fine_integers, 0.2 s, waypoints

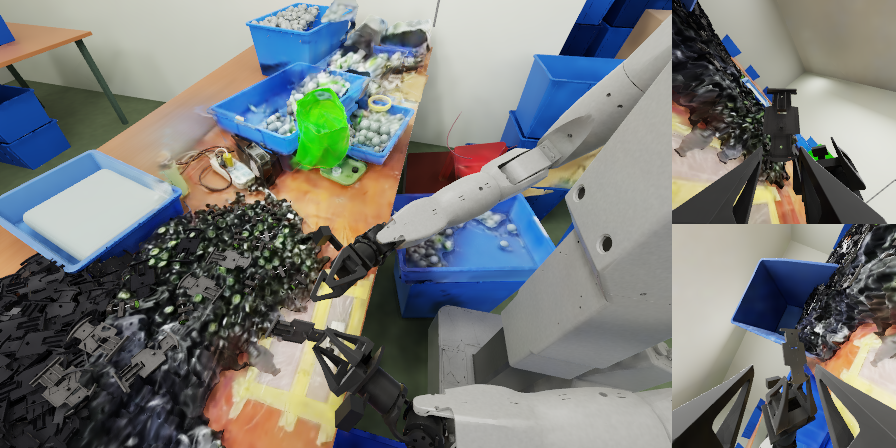R 568 160 178, 43 87 25, 43 4 -90, 72. L 545 245 145, 89 -38 24, -42 -50 75, 43. Camera 480 431 676, 15 -65 -74, -97 -22 0
56796,16015,17756,-13544,602,-7045,7171,54477,24454,14515,14574,3621,15375,4316

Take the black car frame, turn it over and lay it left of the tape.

57968,19084,18752,-13596,614,-7095,7160,53615,24644,16845,11263,5788,12540,3312
